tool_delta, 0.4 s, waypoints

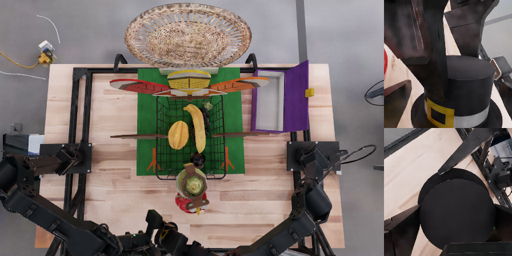R -50 718 -260, -74 66 13, -50 -66 56, 61. L -73 720 -252, 73 67 -12, -29 13 -95, 79. Camera 920, 1 99 13, 100 -1 0

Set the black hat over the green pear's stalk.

R500500500500500500459 L499501514499500501501
